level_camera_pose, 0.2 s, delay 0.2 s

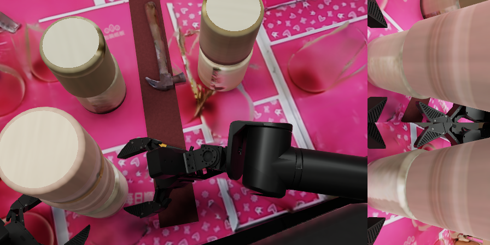R -144 800 116, -82 55 -15, -18 0 98, 108. L -232 801 72, 58 56 60, 72 0 -69, 108. Camera 870, 0 95 31, 100 0 0
R464700279418555485482500598108 L442700268558556560572500431108

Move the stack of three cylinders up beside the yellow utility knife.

R458703278418556487485501599108 L446703273559556558570500429108
